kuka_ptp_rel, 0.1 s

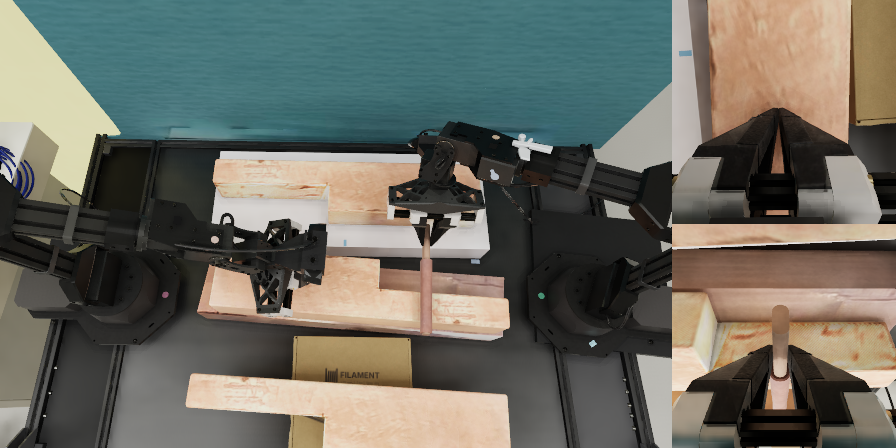R joints -20 3 10 21 89 65, 76 -123 176, -40 -1 -91, -4 -100 3, 11. L joints 0 -12 36 -2 36 5, 0 86 160, -3 -49 -87, -100 5 1, 0. Camera -182 29 915, 35 1 -94, 2 -100 0

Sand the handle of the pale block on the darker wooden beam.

R: PTP_REL {A1 -1.35, A2 -3.19, A3 3.59, A4 -0.31, A5 0.07, A6 -1.34}
R: GRIP(0.0)
L: PTP_REL {A1 0.02, A2 -0.01, A3 -0.03, A4 -0.23, A5 0.06, A6 0.44}
